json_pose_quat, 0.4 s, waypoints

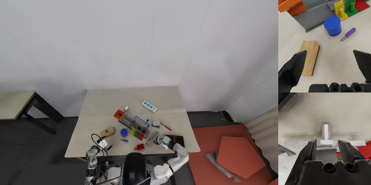R 281 -147 35, 24 34 -91, -80 60 1, 37. L 232 250 132, 69 -44 -57, -69 -64 -34, 82. Camera -47 -39 1093, 65 4 -76, 3 -100 -3
{"right": {"position": [0.281, -0.147, 0.035], "rotation": [0.188, -0.439, 0.873, 0.099], "gripper": 0.037}, "left": {"position": [0.232, 0.250, 0.132], "rotation": [0.033, 0.777, -0.425, 0.463], "gripper": 0.082}}

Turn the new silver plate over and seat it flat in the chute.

{"right": {"position": [0.281, -0.148, 0.034], "rotation": [0.187, -0.438, 0.874, 0.100], "gripper": 0.000}}
